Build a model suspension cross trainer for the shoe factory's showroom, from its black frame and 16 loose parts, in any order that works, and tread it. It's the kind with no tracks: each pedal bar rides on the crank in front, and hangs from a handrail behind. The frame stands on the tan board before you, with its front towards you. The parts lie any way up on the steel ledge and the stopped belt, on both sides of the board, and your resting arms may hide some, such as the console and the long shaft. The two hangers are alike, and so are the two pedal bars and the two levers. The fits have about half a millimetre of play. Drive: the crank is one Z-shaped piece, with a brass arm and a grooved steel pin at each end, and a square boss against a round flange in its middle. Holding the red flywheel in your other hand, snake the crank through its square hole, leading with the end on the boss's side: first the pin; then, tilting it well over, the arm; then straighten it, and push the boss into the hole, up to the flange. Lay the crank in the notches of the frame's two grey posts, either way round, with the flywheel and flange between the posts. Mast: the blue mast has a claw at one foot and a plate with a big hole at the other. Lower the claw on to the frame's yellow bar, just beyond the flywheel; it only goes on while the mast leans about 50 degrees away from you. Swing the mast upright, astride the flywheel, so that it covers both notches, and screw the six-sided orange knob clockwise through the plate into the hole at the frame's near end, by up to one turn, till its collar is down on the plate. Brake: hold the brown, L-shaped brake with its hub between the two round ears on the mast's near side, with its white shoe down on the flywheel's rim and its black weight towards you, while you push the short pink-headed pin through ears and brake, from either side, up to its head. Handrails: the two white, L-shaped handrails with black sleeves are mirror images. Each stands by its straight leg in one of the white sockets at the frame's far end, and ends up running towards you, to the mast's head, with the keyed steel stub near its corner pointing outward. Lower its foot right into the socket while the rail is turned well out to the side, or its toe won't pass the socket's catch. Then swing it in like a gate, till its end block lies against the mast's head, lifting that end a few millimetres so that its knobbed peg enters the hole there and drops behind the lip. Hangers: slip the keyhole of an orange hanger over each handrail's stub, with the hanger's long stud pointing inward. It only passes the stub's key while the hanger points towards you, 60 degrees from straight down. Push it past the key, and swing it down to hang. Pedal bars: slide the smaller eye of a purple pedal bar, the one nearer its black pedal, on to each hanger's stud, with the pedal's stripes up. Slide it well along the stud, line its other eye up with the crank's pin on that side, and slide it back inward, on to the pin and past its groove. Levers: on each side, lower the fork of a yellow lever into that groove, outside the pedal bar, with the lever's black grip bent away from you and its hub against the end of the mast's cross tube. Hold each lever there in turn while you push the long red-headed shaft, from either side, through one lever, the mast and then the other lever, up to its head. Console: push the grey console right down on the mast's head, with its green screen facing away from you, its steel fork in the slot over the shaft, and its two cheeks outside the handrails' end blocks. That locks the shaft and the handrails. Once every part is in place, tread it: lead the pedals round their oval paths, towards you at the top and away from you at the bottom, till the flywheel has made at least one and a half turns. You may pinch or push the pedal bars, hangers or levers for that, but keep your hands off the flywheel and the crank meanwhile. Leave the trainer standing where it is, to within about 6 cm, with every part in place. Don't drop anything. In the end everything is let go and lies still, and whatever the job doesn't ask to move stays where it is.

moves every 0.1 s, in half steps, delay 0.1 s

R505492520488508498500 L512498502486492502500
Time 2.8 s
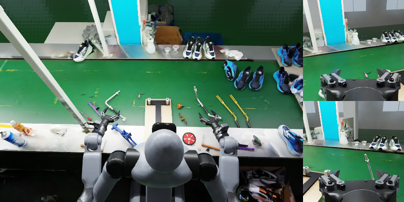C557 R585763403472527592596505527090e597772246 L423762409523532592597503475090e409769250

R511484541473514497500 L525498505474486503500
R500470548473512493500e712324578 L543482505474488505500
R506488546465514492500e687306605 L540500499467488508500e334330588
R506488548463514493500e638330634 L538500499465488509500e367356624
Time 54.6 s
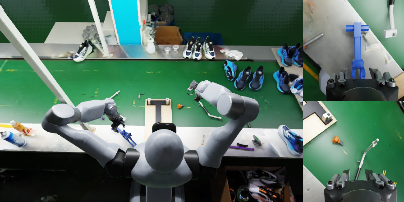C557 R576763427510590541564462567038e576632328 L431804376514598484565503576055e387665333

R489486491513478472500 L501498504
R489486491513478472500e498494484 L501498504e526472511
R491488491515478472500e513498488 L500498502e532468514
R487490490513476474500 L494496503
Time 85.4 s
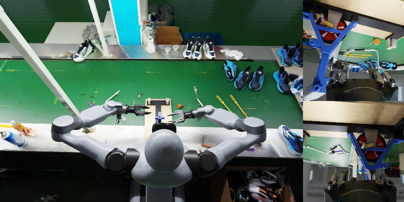C557 R521793399406535500500502400048e633711339 L493780407592535517476518595048e374703335

R521510540505496477500 L514474502492484501500
R521512540505498477500 L516472500490486501500
R534528546506496467500 L514472512483474506500
R521512538505496479500 L517472504492484503500
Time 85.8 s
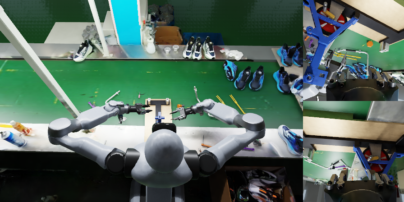C557 R526797405414550499503503400048e631708342 L494777409588540526462526589048e372701331

R523514537505496477500 L516472500492486503500
R534528548506494467500 L511472511483474506500
R519510540505496479500 L516470502490486503500
R525514539505498477500 L518472500492486503500
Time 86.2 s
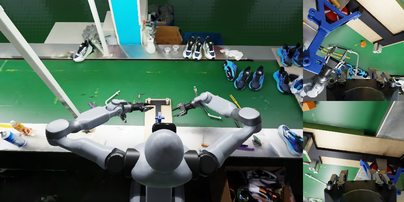C557 R532802414426567498509506401048e626703348 L496772412581547536446534577048e372700329

R538528546504496467500 L513474510485474508500
R521510538505496479500 L518474502493488505500
R523514539505496477500 L518472502492488503500
R538528548506496465500 L511474511483474506500
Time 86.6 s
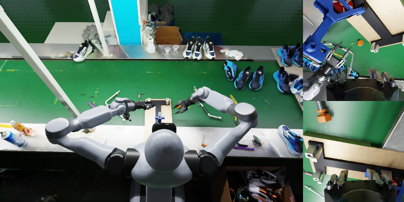C557 R538805422439579498513507401048e620699354 L499767414573553543434538565048e373697331

R519512538505496477500 L519472504493486505500
R525514537503496479500 L519472504493486505500
R541528549504496467500 L511474511483474506500
R523514537505498477500 L517472506493486505500
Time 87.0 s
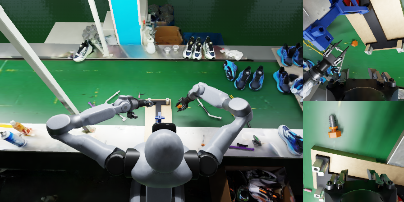C557 R543809429453588499517508402048e614696360 L500764416564560548424541551048e375693334

R523512537505496477500 L513474506493486505500
R541526549506496467500 L511474511485474506500
R521514536503496477500 L515472510493486505500
R527516535503498477500 L513472510493484505500
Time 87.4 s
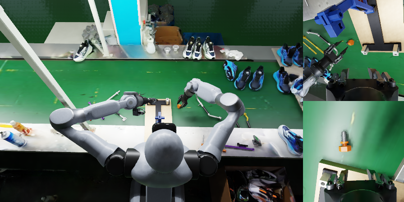C557 R549813439474596501522507403048e603694368 L503759418554568550416542533048e381685342

R541526549506496467500 L508474515485472506500
R520516534503496477500 L513472510493486505500
R522514531503498479500 L510476513493486505500
R535520538505498475500 L505480511489480505500
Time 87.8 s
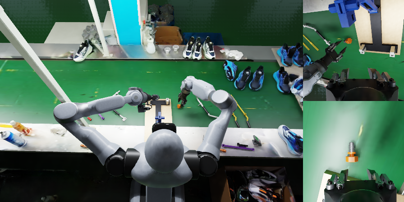C557 R553816446488599503526506404048e595694372 L505755420545573551411542519048e387679346

R523520535503496475500 L514472512493484505500
R519510520502498486500e468502514 L505482509496490502500
R509502509 L507480511492486503500
R506498503 L507478511489480505500
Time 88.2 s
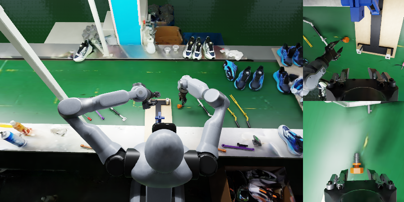C557 R559820452503600505528504404048e586696377 L506752422536579550408540503048e394673351

L514472514493484505500
L507482509496490502500
L503486508496492502500
L503486506494490503500
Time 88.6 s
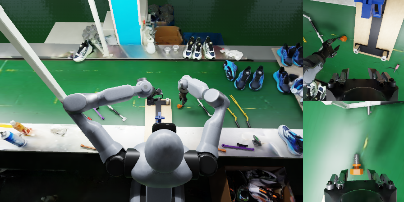C557 R559819452503600506528504404048e586696376 L507749424528583548407537491048e400669354

L507482509494488503500
L507484509494488503500
Re510508499 L507484509494488503500
Re510508499 L505488507496492502500
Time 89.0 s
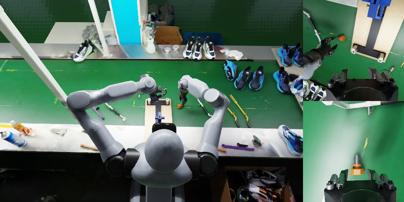C557 R559819452503600506528505404048e586695376 L508747425524586546408535482048e405666356

R499502496 L503492506
R501504496 L500496502
R501502496
R501502496
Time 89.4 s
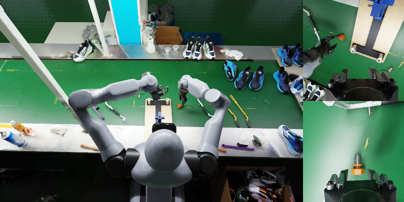C557 R559819452503600506528505404048e587697376 L508746426521587545408533479048e407665357

R501502496
R502502498
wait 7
R502530500
R502560500
R501558496502500500500
R502546500
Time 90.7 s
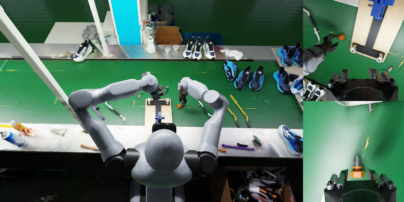C557 R559826452503600506528505404048e586701377 L508746426521587545408533479048e407665357

R500544502
R500540500
R500526500
R502510504
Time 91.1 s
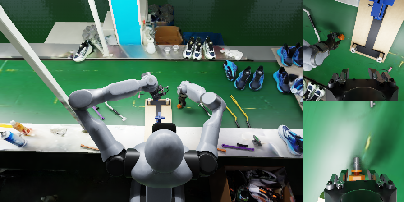C557 R559834452503600507528506404048e585706378 L508746426521587545408533479048e407665357

R500506502
hold
hold
R500502502500500500460
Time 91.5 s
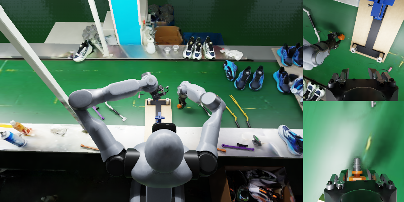C557 R560835452503600507527506404048e585707378 L508746426521587545408533479048e407665357

R500502502500500500460
R500500500500500500464
R498500498500500500475
R498500498500500500475
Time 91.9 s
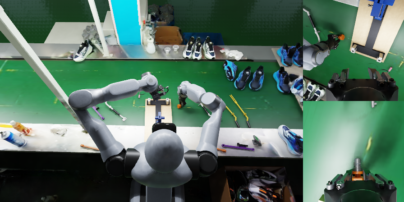C557 R560835452503600507527506404026e585707378 L508746426521587545408533479048e407665357

R498500498500500500475
R498490498
R498480498
R500458502
R502442502
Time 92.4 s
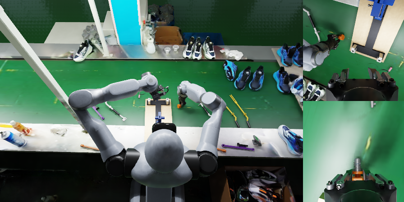C557 R559833452503600507528506404026e585705378 L508746426521587545408533479048e407665357

R499434504
R496434502
R496460501
R498484502
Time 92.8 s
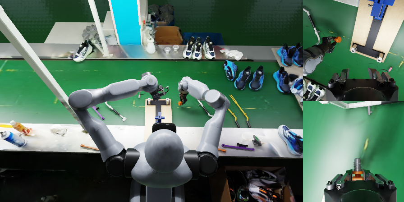C557 R560821452504600507528506404026e587698376 L508746426521587545408533479048e407665357

hold
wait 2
R470472490498496516490
R445442483498492531490
R439424483500494534490
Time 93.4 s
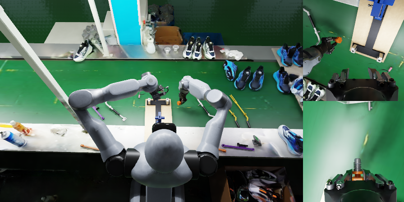C557 R556818450496600506529507405026e590696375 L508746426521587545408533479048e407665357

R435426482501494536490
R433430478499492536490
R435428480498492534490
R435428480500492534490e527484478
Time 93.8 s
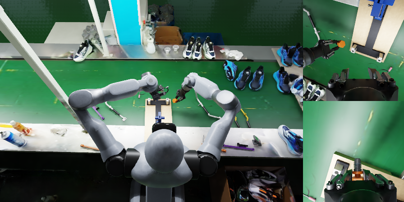C557 R542803446470595504531514406026e600692369 L508746426521587545408533479048e407665357

R435428480501492536490e526486481
R439430480500492534490
R439430482498492534490
R437426480499492536490
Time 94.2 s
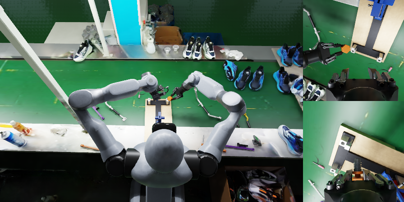C557 R528789442446584501532521408026e605691366 L508746426521587545408533479048e407665357

R437430482499494536490
R439432478498494534490
R436432476498492534490
R437430478499492536490
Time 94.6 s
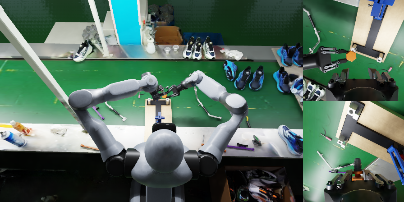C557 R514774438426567497530529409026e609693364 L508746426521587545408533479048e407665357

R439432478498492534490
R464462486501496520490
R489488495501498506490
hold
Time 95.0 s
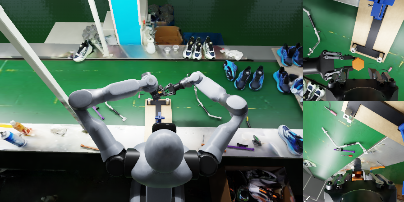C557 R504763434415553493528534410026e610697363 L508746426521587545408533479048e407665357

hold
hold
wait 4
L505520509
L508538517500498500500
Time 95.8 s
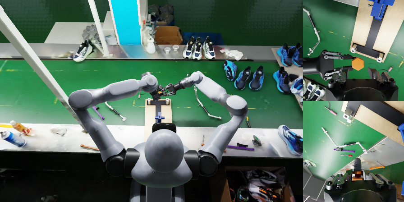C557 R504763434415552493528534410026e610697363 L508746426521587545408533479048e407665357

L508548515498496500500
L505536511
L505528509
L503524510
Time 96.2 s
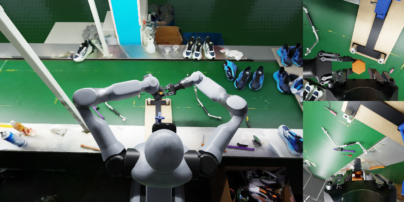C557 R504763434415552493528534410026e610697363 L510752429520587546409534477048e410667361

L503522508
L501514504
L501512504
L503514506
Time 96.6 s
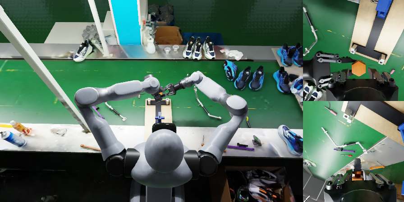C557 R504763434415552493528534410026e610697363 L511755430520587546409533477048e411668362

L503518506
L503518506
L501514504
L500508502
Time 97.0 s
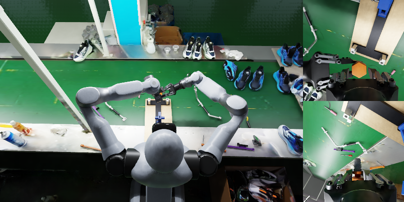C557 R504763434415552493528534410026e610697363 L511758431520587546409533477048e412669363

L500504502
L500504502498500498460
L500504500498500498460
L500504500500500498464
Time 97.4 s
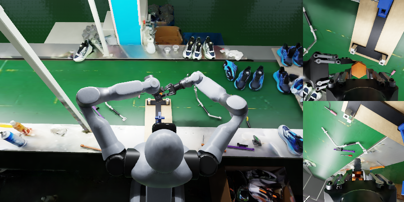C557 R504763435415552493528534410026e610697363 L511758432520587545409533477036e412669364

L500502500500500500465
L500502500500500500465
L500502500500500500465
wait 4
R498500500500500500514
R498500500500500500514
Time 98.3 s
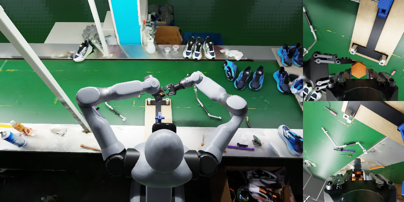C557 R504763435415552493528534410026e610697363 L511758432521587545409534477036e412670364

R500500500500500500512
hold
hold
hold
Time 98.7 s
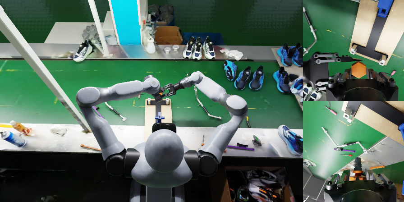C557 R504763435415552493528534410039e610697363 L511758432521587545409534477036e412670364

hold
R518492502
R535480504
R560462513
R577450516
R552468516
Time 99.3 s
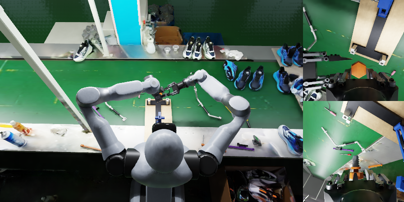C557 R510759434415552492529533410039e612696361 L511758432521587545409534477036e412670364

R517488510
hold
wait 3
R504516485490504503500 L500488472496502501490
R508530471478508505500 L501478443494504503490
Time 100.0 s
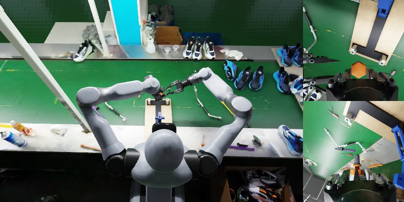C557 R517755436415552493527533410039e615695359 L511759430520587544409533477036e412669363

R514544464474510505500 L504466437495506505490
R513542462476508505500 L510470436493508505490
R511538462476510505500 L516472435493508505490
R511534462474510505500 L518476435495506505490
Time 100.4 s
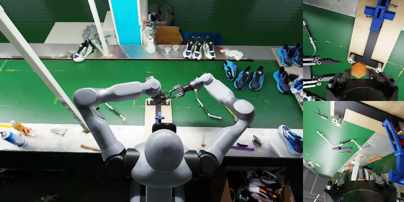C557 R519761430412547491521521404039e618699357 L512755419520590539407530478036e411666361

R509532461474508505500 L526484434493508505490
R511532460474508505500 L530492434491508507490
R511530462476508505500 L530494438493508507490
R511528460476508505500 L533504439493508505490
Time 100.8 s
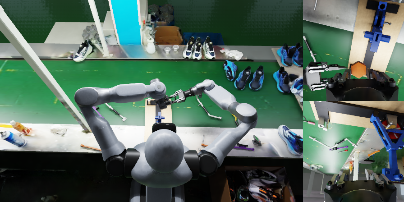C557 R521767423410542489514504401039e622702353 L516752405517593532405524481036e414663360

R509524461474510505500 L535514441491508505490
R509524461474510505500 L533520441489510507490e547480508
R509524461476510505500 L527532444489510507490e545484508
R507524461476508505500 L522538453491508507490
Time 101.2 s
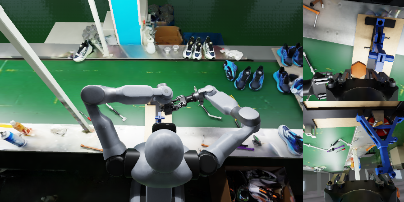C557 R523772414407535489506485401039e626705348 L524756390515596523403518487036e423660363

R507522461476508505500 L520542449491506507490
R509522461474510505500 L510550450491506507490
R509524461474510505500 L500556452491508507490
R509524461476508505500 L494558454491508507490
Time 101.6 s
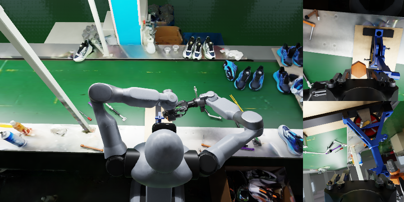C557 R525776407405530490500469405039e630707344 L527765380511598517401513491036e430660366

R507522461476510505500 L485558458491506507490
R507522463474510505500 L477558461491506505490
R507524461474508505500 L475558463493506505490
R507524461476508505500 L467556464493504505490
